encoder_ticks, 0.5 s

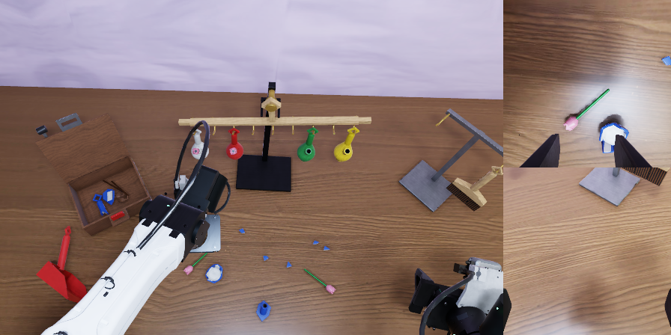R joints -18 24 28 -43 -5 -4, 203 -299 184, 76 -15 -63, -20 -98 0, 96. L joints -22 88 62 -53 -8 -23, 293 162 129, 24 6 -97, 6 -100 -4, 38. Camera 66 59 849, 47 -1 -88, 1 -100 2
1846,2326,2371,1561,1997,2006,96,1793,3054,2757,1447,1954,1781,38

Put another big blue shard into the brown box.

1846,2326,2371,1561,1997,2006,96,1666,3068,2766,1363,1987,1697,38
